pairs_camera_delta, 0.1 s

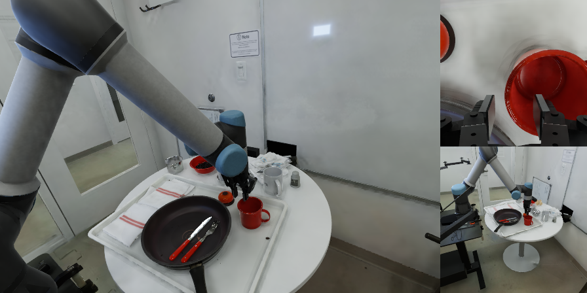R 72 171 768, 12 90 42, 81 16 -57, 33. Camera 611, -12 -90 -43

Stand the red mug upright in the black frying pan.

position x=-1 y=+11 z=+8 grip=+1
